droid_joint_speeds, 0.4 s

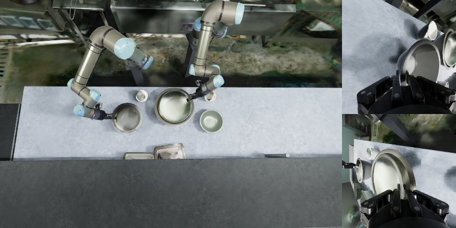R joints -119 -68 113 -157 -123 -34, -532 -1 122, -1 62 -79, -1 -79 -61, 11. L joints 212 -69 101 -104 -67 -41, -466 597 99, -18 -47 -86, -29 -81 50, 22. Camera -861 341 1600, 18 -11 -98, -35 -94 4

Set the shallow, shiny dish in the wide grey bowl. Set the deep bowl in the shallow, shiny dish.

[0.00, -0.04, -0.02, 0.06, 0.00, -0.01, 0.69, 0.00, 0.00, 0.00, 0.00, 0.00, 0.00, 1.00]
